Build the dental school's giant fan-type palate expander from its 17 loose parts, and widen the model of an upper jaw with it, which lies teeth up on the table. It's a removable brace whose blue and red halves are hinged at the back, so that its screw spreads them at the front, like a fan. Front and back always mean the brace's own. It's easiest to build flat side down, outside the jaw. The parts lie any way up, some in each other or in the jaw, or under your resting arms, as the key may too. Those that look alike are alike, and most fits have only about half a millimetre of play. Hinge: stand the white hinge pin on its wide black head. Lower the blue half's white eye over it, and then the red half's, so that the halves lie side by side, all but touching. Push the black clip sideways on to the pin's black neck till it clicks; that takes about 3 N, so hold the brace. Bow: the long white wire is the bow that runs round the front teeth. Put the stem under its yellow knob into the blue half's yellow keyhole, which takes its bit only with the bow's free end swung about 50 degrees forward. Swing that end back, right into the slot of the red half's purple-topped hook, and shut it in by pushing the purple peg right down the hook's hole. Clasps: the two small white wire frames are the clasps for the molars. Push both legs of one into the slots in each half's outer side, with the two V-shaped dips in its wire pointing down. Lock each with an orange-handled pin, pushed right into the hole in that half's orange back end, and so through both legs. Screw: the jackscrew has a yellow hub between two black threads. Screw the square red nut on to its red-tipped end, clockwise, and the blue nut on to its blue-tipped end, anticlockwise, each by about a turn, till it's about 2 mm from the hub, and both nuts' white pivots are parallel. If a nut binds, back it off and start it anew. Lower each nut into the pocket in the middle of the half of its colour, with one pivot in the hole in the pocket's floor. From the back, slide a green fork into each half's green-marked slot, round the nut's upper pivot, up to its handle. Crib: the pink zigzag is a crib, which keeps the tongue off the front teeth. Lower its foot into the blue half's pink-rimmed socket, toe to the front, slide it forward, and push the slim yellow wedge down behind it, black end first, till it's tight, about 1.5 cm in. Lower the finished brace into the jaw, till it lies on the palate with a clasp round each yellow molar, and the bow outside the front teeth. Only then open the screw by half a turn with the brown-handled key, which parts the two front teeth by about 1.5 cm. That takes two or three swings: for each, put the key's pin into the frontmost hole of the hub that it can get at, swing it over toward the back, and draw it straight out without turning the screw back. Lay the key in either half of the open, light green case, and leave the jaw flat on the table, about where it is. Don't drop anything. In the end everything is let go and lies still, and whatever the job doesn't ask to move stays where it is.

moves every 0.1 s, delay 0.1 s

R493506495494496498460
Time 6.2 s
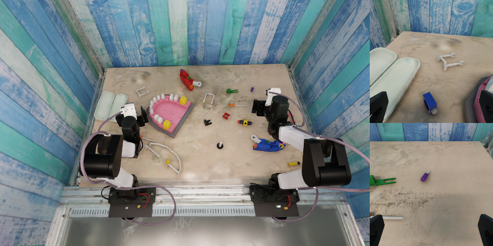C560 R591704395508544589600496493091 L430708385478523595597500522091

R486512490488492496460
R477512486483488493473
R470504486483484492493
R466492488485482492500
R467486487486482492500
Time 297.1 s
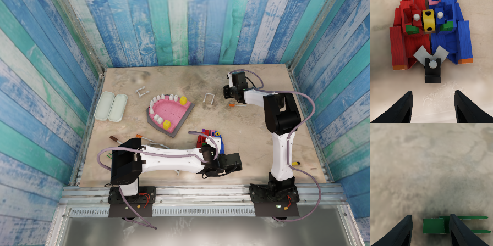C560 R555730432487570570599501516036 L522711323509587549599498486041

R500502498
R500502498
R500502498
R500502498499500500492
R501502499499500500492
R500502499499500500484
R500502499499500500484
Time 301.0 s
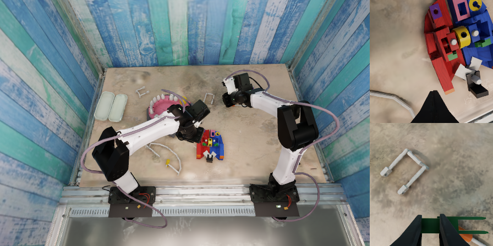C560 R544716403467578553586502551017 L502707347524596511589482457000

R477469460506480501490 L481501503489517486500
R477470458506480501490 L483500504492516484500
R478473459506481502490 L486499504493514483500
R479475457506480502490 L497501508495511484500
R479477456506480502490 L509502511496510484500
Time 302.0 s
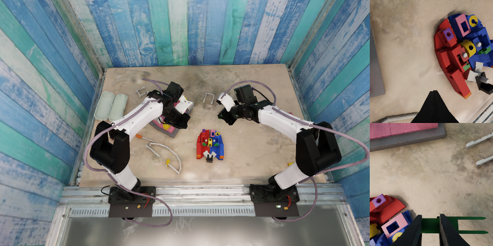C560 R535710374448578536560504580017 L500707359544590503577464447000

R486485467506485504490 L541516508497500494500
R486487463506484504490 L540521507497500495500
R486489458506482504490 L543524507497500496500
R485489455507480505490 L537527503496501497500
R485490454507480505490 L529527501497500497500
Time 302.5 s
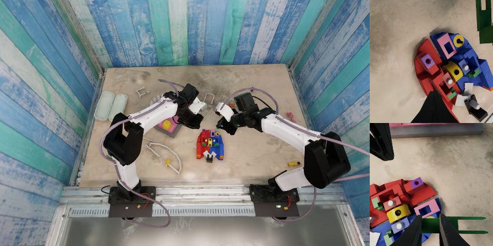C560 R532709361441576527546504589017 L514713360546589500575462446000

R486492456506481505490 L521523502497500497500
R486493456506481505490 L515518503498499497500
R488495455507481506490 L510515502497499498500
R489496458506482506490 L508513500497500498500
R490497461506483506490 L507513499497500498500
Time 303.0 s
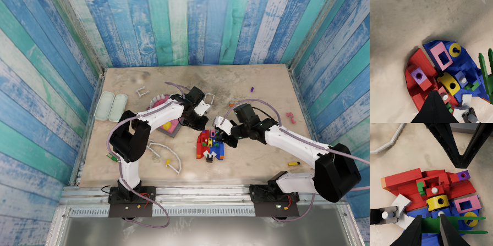C560 R529712343435575514526504596017 L517716361547588501575461446000

R489496467507485507490 L507513499497500498500
R491497470506486507490 L507513499497500499500
R491494475507488507490 L506512498496501499500
R490490484508490507490 L504509496497501499500
R490492489508492507490 L503503497
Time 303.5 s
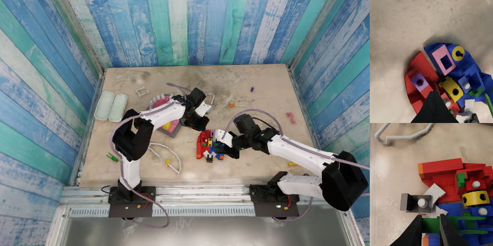C560 R529715332433574505514505599017 L518720362546589500575461447000

R491494493507494507490 L502499497
R492496495507495506490 L501499497
R491495496507495507490 L499500497
R490494497507495507490 L499500497
R490494497507495507490 L498501498
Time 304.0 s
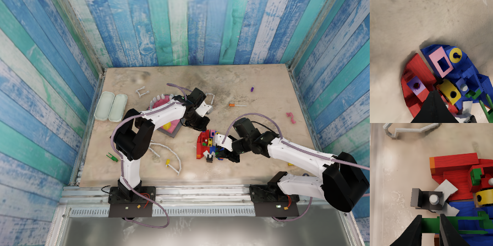C560 R529718330433574503511507599017 L519719362548588499574459447000

R490493498507495507490 L498501498
R490491499507495507490 L498501498
R490490500507496507490
R490490500507496507490
R491490500507496506490
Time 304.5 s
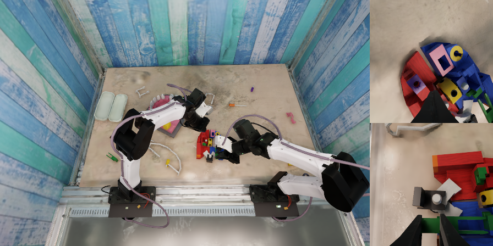C560 R529719329433574502510506599017 L519720361548588498574459447000

R491490500507496506490
R492489501506497506490
R494490502505498505490
R496494502503499503490
R498498501
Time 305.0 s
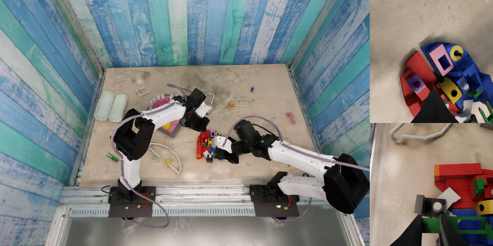C560 R527716329429570504507501600017 L519720361548588498574459447000

hold
hold
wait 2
R507502500 L501505501
R513503500501500500490 L503511503501500499500
R512506501 L503515503
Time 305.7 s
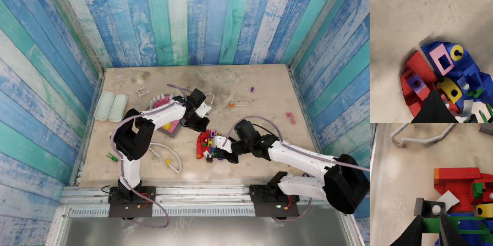C560 R527716329428569504505500600017 L518721361548588498574459447000

R509509503501502500490 L503516504
R503511502 L503517503
R501510503 L502517503500500500500
R499508505 L502517502
R498507505 L502515503
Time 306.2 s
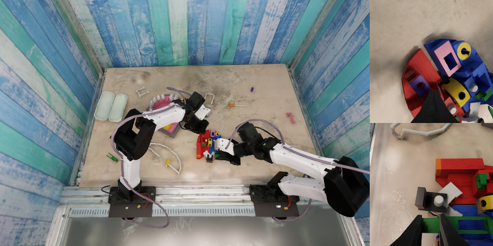C560 R529719328427568505506498600017 L518724360549587499574459446000

R497507504498502499490 L502515503
R495506503498502498490 L502514502
R493506502497501498490 L501514502
R494505502497502498490 L501514501
R496503505498503498490 L501514501
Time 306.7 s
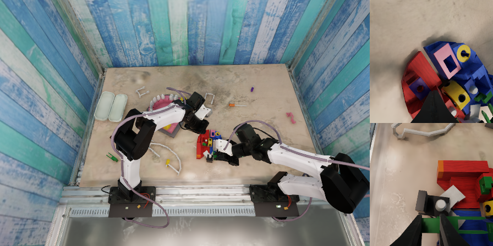C560 R527721327428569503503500600017 L519724361549587500573458446000

R497500506499504499490 L500514501
R498500507499504499490 L498514500498499503500
R499501507499504498490 L497514500498499503500
R500501507499504498490 L497514499498499503500
R500501507499504498490 L497513499498499503500
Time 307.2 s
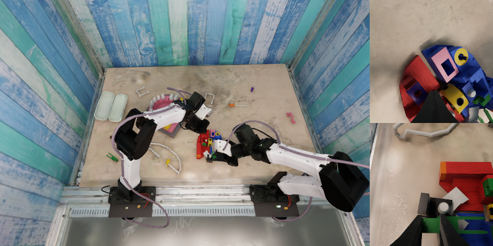C560 R527721327427569503504500600017 L520724361551586500572457446000

R500500507500503498490 L496513499498499504500
R499499506 L495513499498499504500
R498497505 L493512498498499505500
R499497503 L489507498498499506500
L488505497498498506500
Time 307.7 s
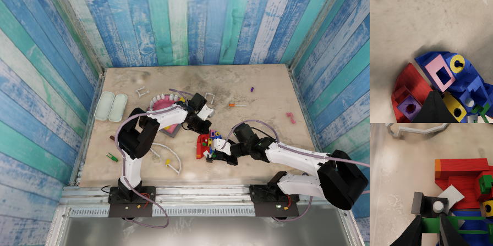C560 R526721329429570505507500600017 L523726361553585499570455444000

L488505497498498506500
L488505498498498506500
L489505498498499505500
L489505497498499505500
L489505497498499505500
L489505497498498505500
L489505497498498505500
L489505497498498505500
R501501500 L490505498498499505500
R501501502 L491505498498499505500
R501501503 L492505498498499505500
R501501503 L493505498498498505500
R501502504 L494505499498498505500
R501501505 L495505499498499505500
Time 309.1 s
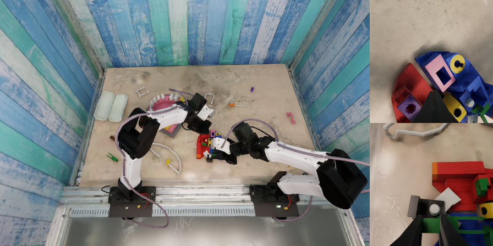C560 R526721330429570505506500600017 L523726361553585499570455445000

R502501507 L494505499499499505500
R502500507 L494505499499499505500
R502501504 L494504499499499505500
L494504499499499505500
L494504499499499504500
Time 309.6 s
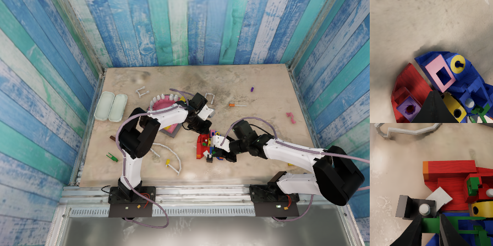C560 R526721332430571506507499600017 L523726361552585499571456445000

R501500498 L494504499499499503500
R501500498 L495504499499499503500
L495504499499499503500
L495504499499499503500
L495504499
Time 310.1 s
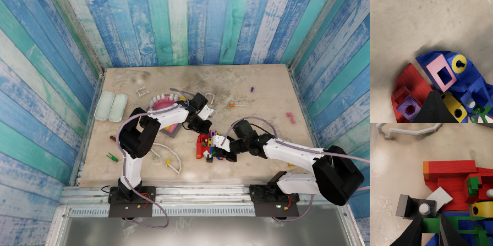C560 R526721332429570505506500600017 L523726361551586499572457445000

L495504499
L495504499
L495504499
L495504499
L495504499
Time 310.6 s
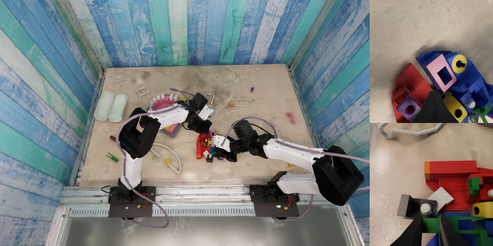C560 R526721332429570504506500600017 L523726361551586499572457445000

R501500500 L495504499
R502500501 L495504499
R502500502 L495504499
R502500502 L495504499
R502500504 L495504499
R502500505 L495504499
R501500507 L495504499
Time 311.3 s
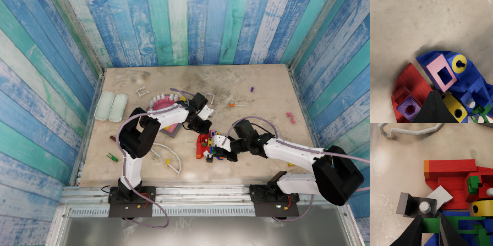C560 R527721333428570504506500600017 L523726361551586499572457445000

R500500508 L495504499
R500500508 L495504499
R501499508 L495504499
R501500508 L495504498
R501499507 L495504499
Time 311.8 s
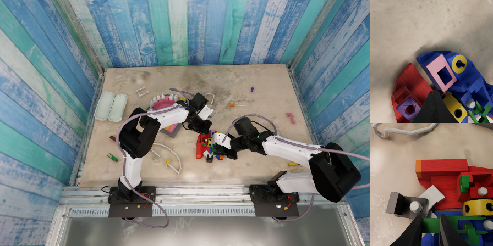C560 R527721336428570504506500600017 L523726361551586499572457445000

R500500507 L495504499
R501499507 L495504499
R501500507 L495504499
R501500507 L495504499
R500500505 L495504499
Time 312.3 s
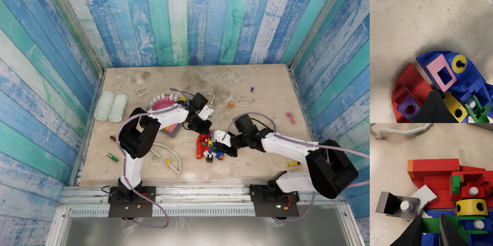C560 R527721338428570504506500600017 L523726361551586499572457445000

R500500503 L495504499
L495504499
L495504499
L495504499
L495504499
L495504499
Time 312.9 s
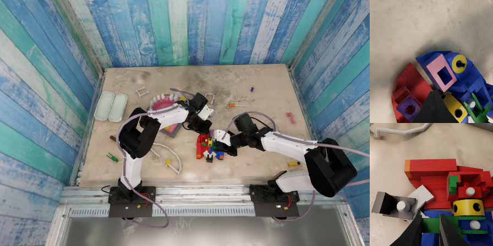C560 R527721339428570504506500600017 L523726361551586499572457445000

L495504499
L495504499
L495504499
L495504499
L495504499
L495504499
R500500503 L495504499
R500500505 L495504499
R500500506 L495504499
R500500505 L495504499
R501500505 L495504499
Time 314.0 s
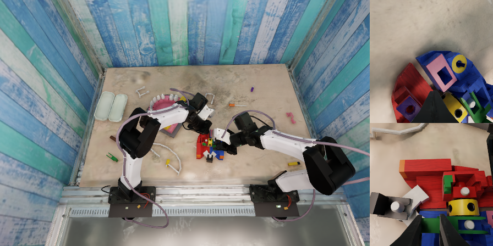C560 R527721341429570505506500600017 L523726361551586499572457445000

R501500505 L495504499
R500500504 L495504499
R500500504 L495504499
R500500503 L495504499
R500500503 L495504499
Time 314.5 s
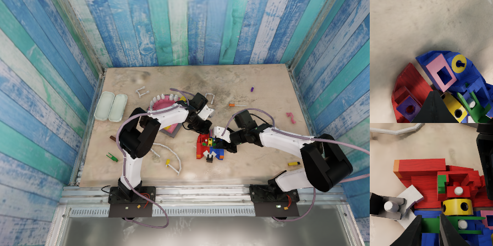C560 R528721342429570503506501600017 L523726361551586499572457445000

R500500503 L495504499
R500500503 L495504498
R500500503 L495504499
R500500503 L495504499
R500500503 L495504498
R500500503 L495504499
R500500502 L495504498
R500500502 L496504498
R500500502 L496504498
R500500502 L496504498
R500500502 L496504498
R500500502500501500514 L496504498
R500500502500501500509 L496504498
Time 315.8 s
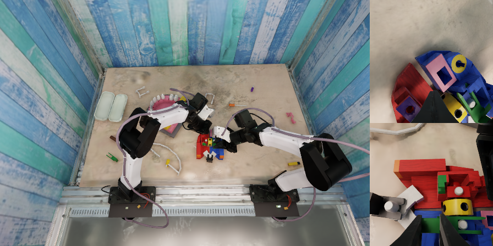C560 R527721342429570503505501600019 L523726361551586499572457445000

R500500502501501500506 L495504499
L496504499
R499498499 L496504498
R499499499 L496504498
R499499499 L496504498
L496504498
L496504498
L496504498
L496504498
R505496497499499500500 L496504498
R510493494 L496504498
R513490492498498500500 L496503498
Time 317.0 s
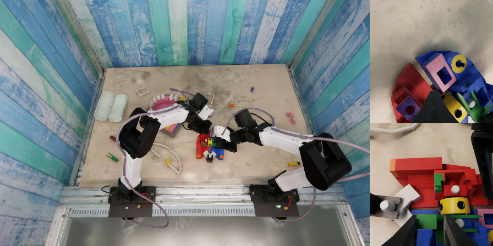C560 R528721343429570504507501600025 L523726361551586499572457445000

R516487491497498499500 L496504498
R516482491497498499500 L497500497498500503500
R515477490496497499500 L498496496497500503500
R512471493498497501500 L495485496497501503500
R510471492498497501500 L493474496
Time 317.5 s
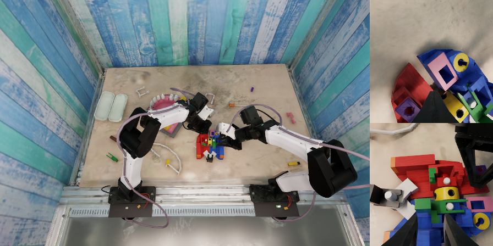C560 R533714345429570508509498600025 L521726361547588498574459447000

R506482489497496501500 L484466499500502499540
R504491486496496501500 L478458504504503496540
R503497485495496501500 L473456508507503495529
R503498486495497501500 L467457511509503494507
R502498487495497501500 L467457510511504492500
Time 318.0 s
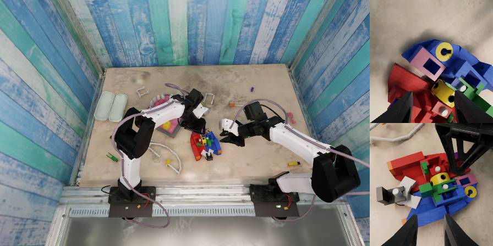C560 R534710346429570509509497600025 L509722361538592496579465449044

R502498487495497501500 L471457509512505490500
R502498489496497500500 L474455509514506488500
R501499492497498500500 L476455509515506487500
R501498496 L476457508516506487500
L475461507516506487500
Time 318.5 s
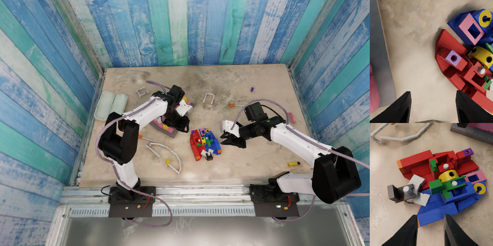C560 R535710343429570504506501600025 L490717361535594499580469449044

L475464505516507488500
L475467504516507488500
L475468503516507489500
L475470502516507489500
L475471501517507489500
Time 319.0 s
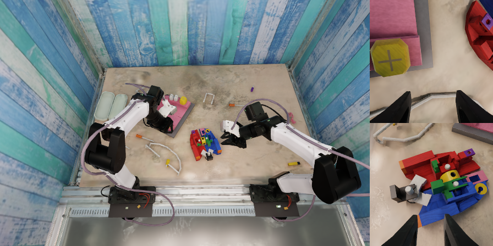C560 R535709343428570503506501600025 L471715358534594503581472448044

L476472499517507489500
L476473498518508489500
L477473498518508489500
L478474497519508490500
L479475496519508490500
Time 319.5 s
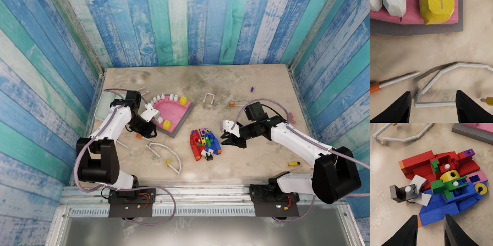C560 R535709343428570503506501600025 L453714352532594506581476447044

L480476495520509490500
L480477495520509490500
L480479494521509491500
L481480495522509492500
L480481494523509493500
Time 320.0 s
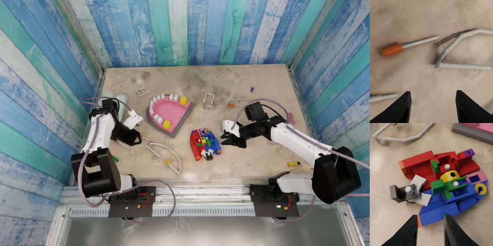C560 R535709343428570503506501600025 L438713343533594511581478445044

L479482495524508495500
L479484495524508496500
L479486495525508498500
L478488495526508499500
L477490496526507501500
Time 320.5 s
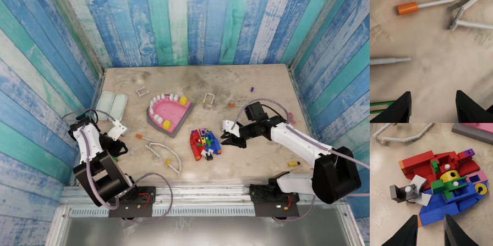C560 R535709343428570503506501600025 L424715332534593517581481445044

L477491497526506502500
L479491500525505504500
L482491503524504504500
L485491507522504505500
L487490511520504504500
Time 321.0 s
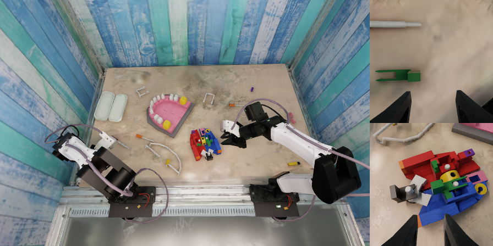C560 R535709343428570503506501600025 L414717323532591526582487444044

L489491513519502504500
L490491514518501504500
L491490514518499504500
L491490515517499504500
L490490516517499504500
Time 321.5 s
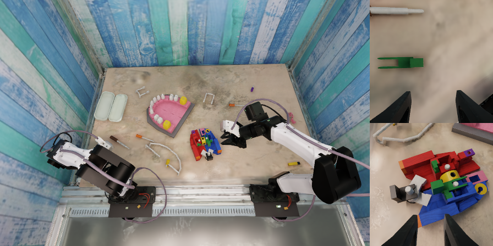C560 R535709343428570503506501600025 L412718319532590529582489444044

L490490516517499504500
L489490516517498505500
L491490518516498505500
L493489519516499505500
L493489521516500505500
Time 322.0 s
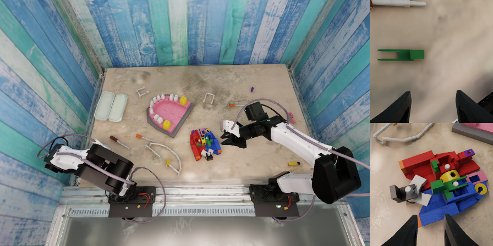C560 R535709343428570503506501600025 L411719318532590530583489445044

L493488521516500505500
L493488521516499505500
L493488521516499506500
L493488520514499506500
L494490517512499505500
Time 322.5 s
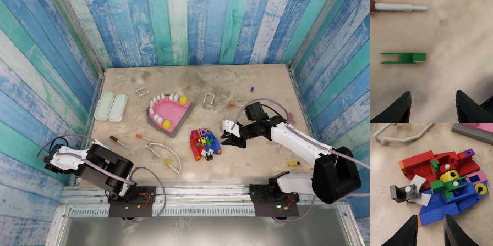C560 R535709343428570503506501600025 L410718319530589534583493444044

L495492514510499503500
L497495511507499501500
L498497507504499500500
L499498504
hold
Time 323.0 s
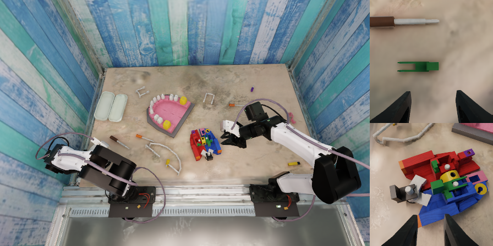C560 R535709343428570503506501600025 L409716323528586542583500445044

hold
hold
hold
L499507504500500502492
L498515510501499503492
L502522512500499502494
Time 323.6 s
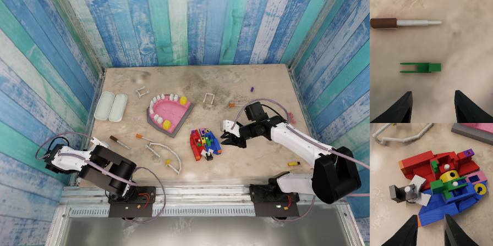C560 R535709343428570504506501600025 L408718324527586543583502445038

L504524512
L501517509
L500515508
L501515507500498500500
L503513506
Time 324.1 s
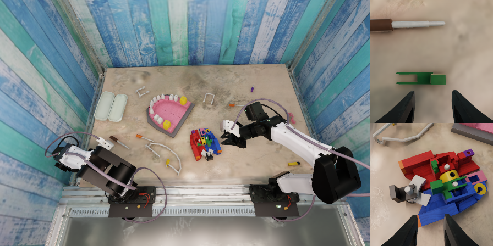C560 R535709343428570504506501600025 L411724327526587543583503444037

L503512505
L503512505
L504513504
L503511503
L503510502499500497500
